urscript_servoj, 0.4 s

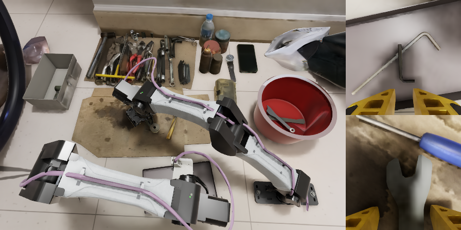R joints 64 151 137 -58 8 21, 276 148 17, 27 22 -94, 66 -75 1, 51. L joints -99 115 92 -69 -15 -99, -13 -13 79, 27 0 -96, 0 -100 0, 17. Camera -83 -6 722, 46 4 -89, 4 -100 -2
servoj([1.1112, 2.6349, 2.3891, -1.0046, 0.1406, 0.3708]) # right
rq_move(117) # right
servoj([-1.7207, 2.0118, 1.6097, -1.2122, -0.2657, -1.7218]) # left
rq_move(209) # left

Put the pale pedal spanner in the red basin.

servoj([1.1037, 2.6497, 2.4064, -1.0062, 0.1257, 0.3667]) # right
rq_move(225) # right
servoj([-1.7198, 1.9795, 1.6010, -1.2289, -0.2654, -1.7298]) # left
rq_move(206) # left
